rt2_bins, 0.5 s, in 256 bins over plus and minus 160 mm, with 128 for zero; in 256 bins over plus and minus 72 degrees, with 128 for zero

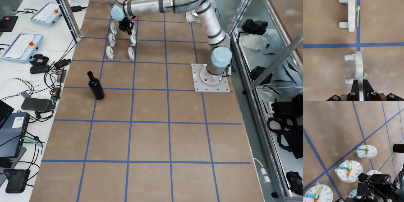R 487 -44 228, 30 64 -71, 30 64 70, 0. L 595 58 113, -32 -2 -95, -95 -3 32, 10. Camera 449 1126 1008, -3 -48 -88, -100 -2 4

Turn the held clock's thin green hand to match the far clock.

0 128 128 128 128 128 128 255 128 128 127 128 128 129 255
